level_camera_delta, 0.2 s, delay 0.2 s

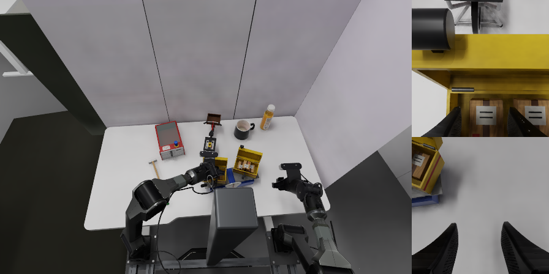R 343 895 356, -4 86 52, 100 1 8, 40. L 16 964 431, 4 92 40, 99 0 -10, 41. Camera 1072, 0 84 55, 100 0 0

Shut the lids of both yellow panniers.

R500500500500500500499 L500473500500499500499
